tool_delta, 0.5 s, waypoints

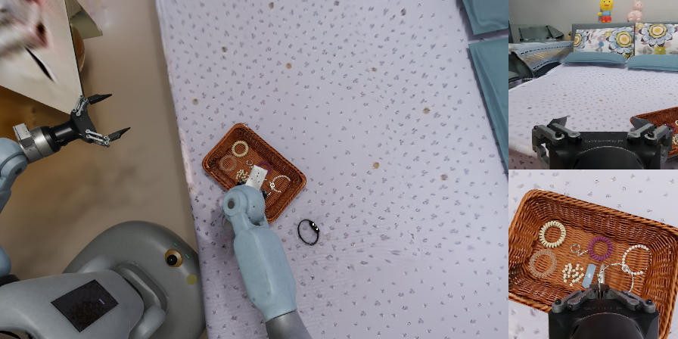R -2 1114 98, 7 97 23, 92 3 -40, 3. L -353 918 282, 83 29 48, 50 0 -86, 104. Camera 1166, 0 99 13, 100 0 0

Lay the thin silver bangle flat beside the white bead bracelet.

R474528511503500491497
